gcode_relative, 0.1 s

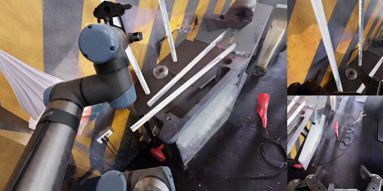R 376 -311 396, 46 -2 -89, 1 -100 3, 88. L 456 407 451, 72 50 -48, 54 -84 -8, 87. Camera 72 8 736, 44 48 -76, 49 -84 -24

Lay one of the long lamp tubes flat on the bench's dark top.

T2 G91 G1 X3.4 Y3.5 Z2.0 A0.4 B-1.2 C0.9 S87.3
